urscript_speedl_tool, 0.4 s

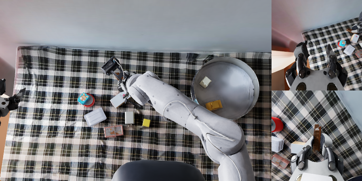R -53 1225 331, -36 87 35, 69 0 72, 22. L -418 1038 254, 28 53 80, 94 1 -33, 60. Camera 1256, 0 97 23, 100 0 0

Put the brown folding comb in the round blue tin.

speedl(in_tool([-0.004, 0.103, -0.204, 0.03, 0.00, -0.06]), a=5) # right
rq_move(255) # right
speedl(in_tool([0.000, 0.000, 0.000, 0.00, 0.00, 0.00]), a=5) # left
rq_move(129) # left
